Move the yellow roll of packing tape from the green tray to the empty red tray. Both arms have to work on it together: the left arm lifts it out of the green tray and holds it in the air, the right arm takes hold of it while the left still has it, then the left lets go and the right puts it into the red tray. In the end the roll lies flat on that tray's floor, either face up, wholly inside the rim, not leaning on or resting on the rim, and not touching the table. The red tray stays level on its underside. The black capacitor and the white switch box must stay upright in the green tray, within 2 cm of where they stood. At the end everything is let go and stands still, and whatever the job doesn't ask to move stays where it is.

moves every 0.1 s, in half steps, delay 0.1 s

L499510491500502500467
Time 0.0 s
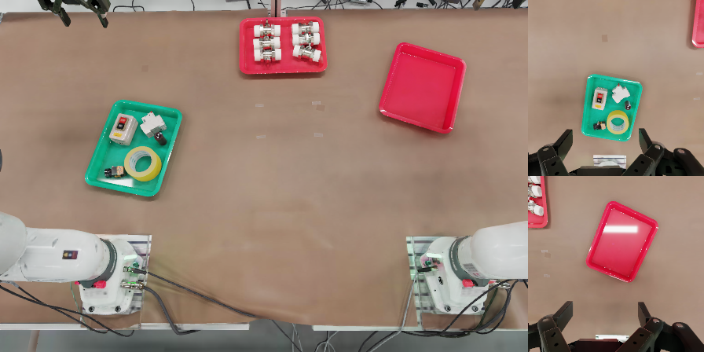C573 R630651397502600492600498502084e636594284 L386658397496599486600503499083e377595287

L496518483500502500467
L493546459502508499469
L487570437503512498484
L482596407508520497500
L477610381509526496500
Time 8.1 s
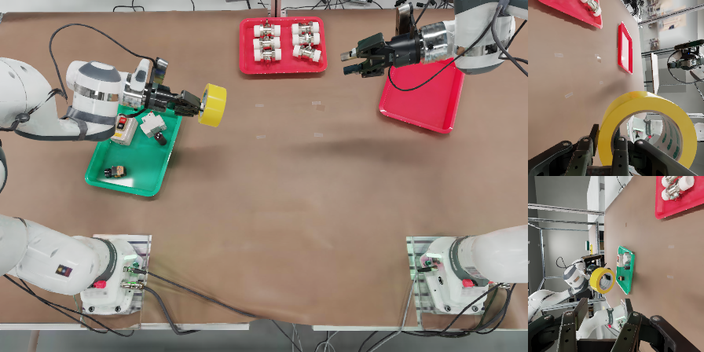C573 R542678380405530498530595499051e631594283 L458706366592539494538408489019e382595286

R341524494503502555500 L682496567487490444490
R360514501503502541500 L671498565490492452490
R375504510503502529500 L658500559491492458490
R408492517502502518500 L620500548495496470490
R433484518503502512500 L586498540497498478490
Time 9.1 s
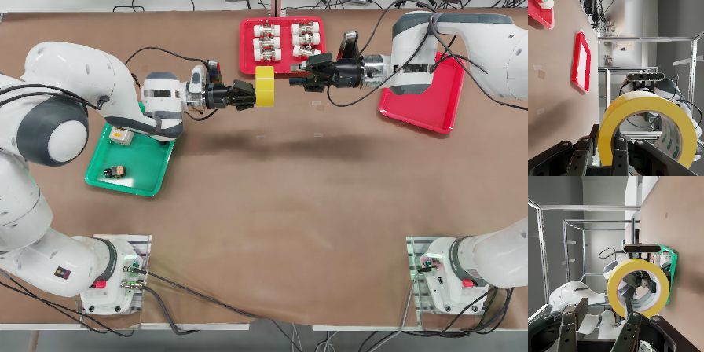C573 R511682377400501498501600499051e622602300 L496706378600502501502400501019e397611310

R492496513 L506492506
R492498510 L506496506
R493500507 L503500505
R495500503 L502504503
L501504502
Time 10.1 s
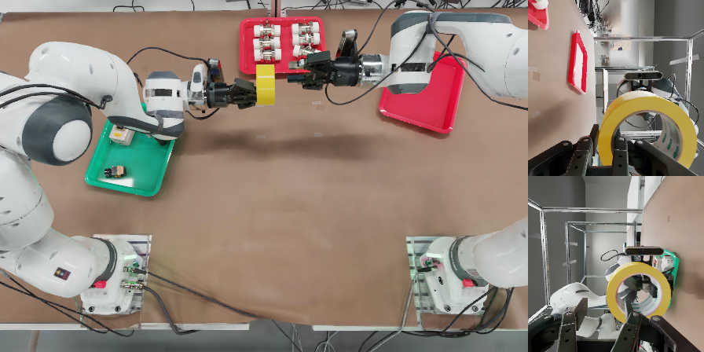C573 R510682379400500499500600500051e621603301 L497705379600500501500400500019e398612311

hold
R484504498
R470510498
R437512498
R411512499
R409510500
R418508503
R449506507
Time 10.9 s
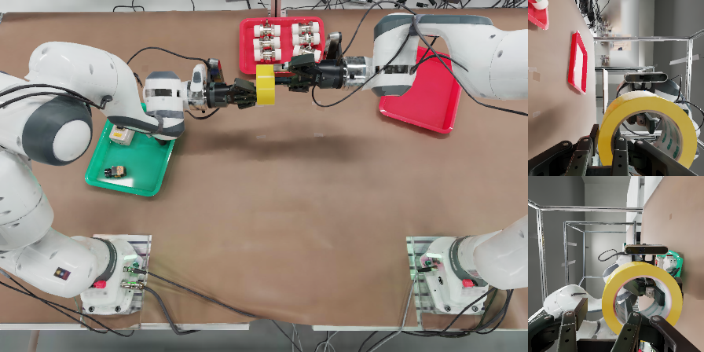C573 R498683378400501500501600500051e618604303 L497705379600500501500400500019e398612311

R476504511
R495502510
R501500509
R503500505
R502500503
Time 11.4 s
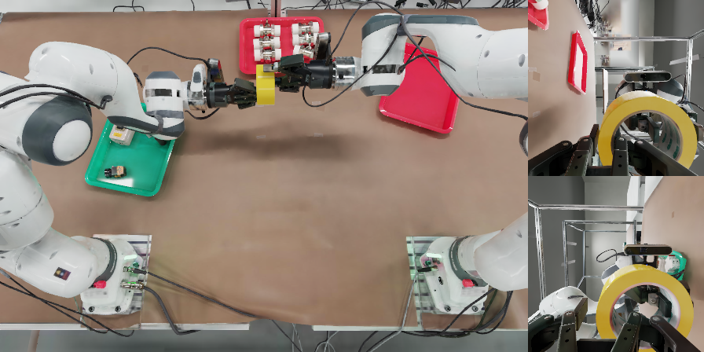C573 R493683379400501499501600500051e616607305 L497705379600500501500400500019e398612311

R504500502500500500460
R503500501498500501460
R503500501498500501460
R502500499498500501467
R501500497500500500481
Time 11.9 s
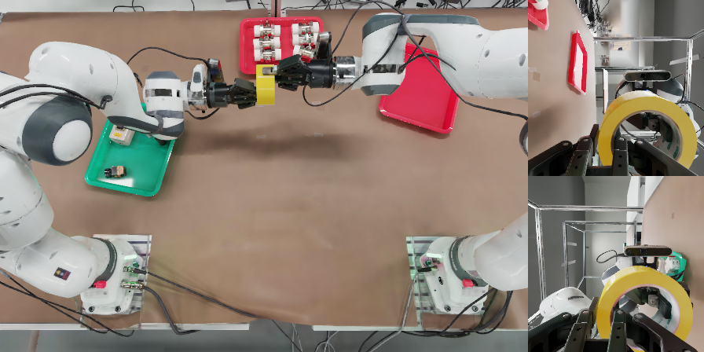C573 R494683379400501500501600500020e616607305 L497705379600500501500400500019e398612311

R502500499500500500481
R502500499500500500481
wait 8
L499498498500500500531
L499500498500500500531
L500500500500500500531
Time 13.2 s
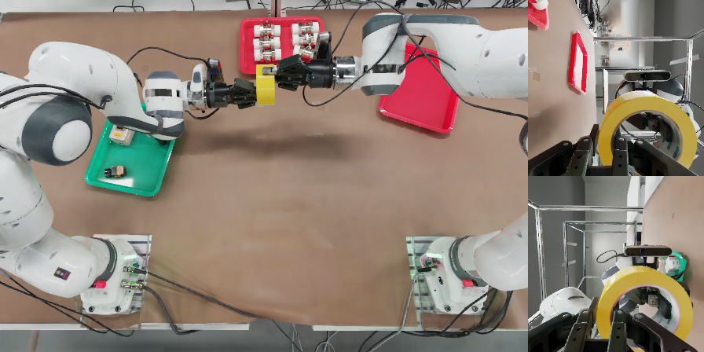C573 R494684379400501500501600500020e616607305 L497705379600500501500400499028e398612310

L499504498498500501522
R496494498 L499512498498500501511
R496492498 L500516500
R496492498 L501514502
R496492498 L502512503
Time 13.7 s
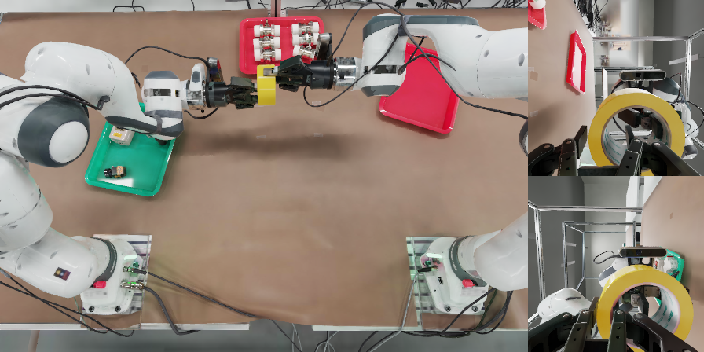C573 R494684379400501500501600500020e616607305 L497704379600500501500400500050e397611310

R496492498 L502510506
R496492498 L502510506
R496492498 L502510506
R496492498 L502508506
R511494498 L489506505
R526496500 L476504506
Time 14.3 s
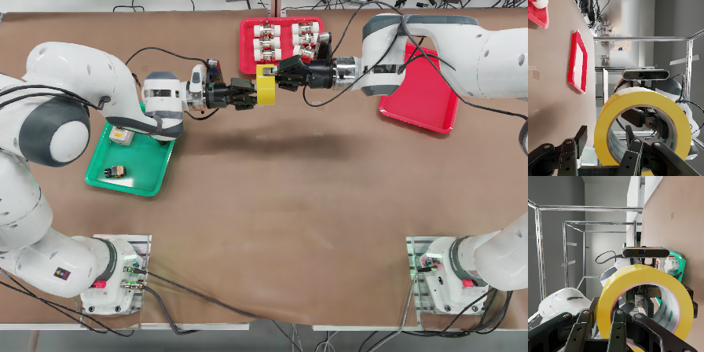C573 R494684379400501500501600500019e616607305 L497705378600500501500400500050e397611310

R567502504498500494490 L448500505
R605506508498500487490 L426500500
R651514511500498474490 L415498491
R680518512498496463490 L411494481502506499500
R692520513495496456490 L430490477503508501500
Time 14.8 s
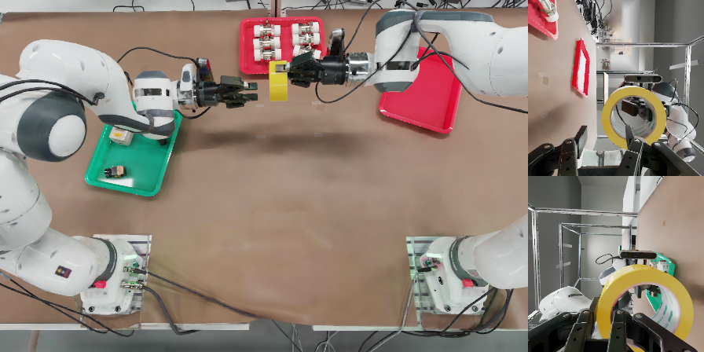C573 R506686383400507501507600502019e620604303 L488707382600500504500400501050e395611311

R693522514493498449490 L448486472503508501500
R687530516493498442490 L471482471506508501500
R682538519493500438490 L486480468506508501500
R678542524493502435490 L491480468506508501500
R677548530493502435490 L491482468506508501500
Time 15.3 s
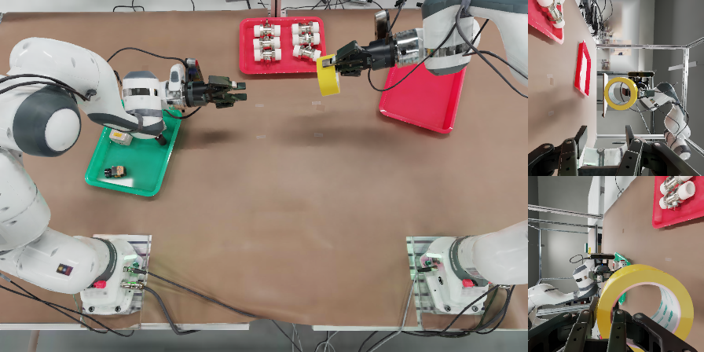C573 R539690390407537500537593503019e628598294 L481708383600500504499400502050e392611312

R679552536495502434490 L491482468506508501500
R678554542495504434490 L492484474503506501500
R676556550497504433490 L492488484
R674558554496504431490 L495494492
R673562556497504433490
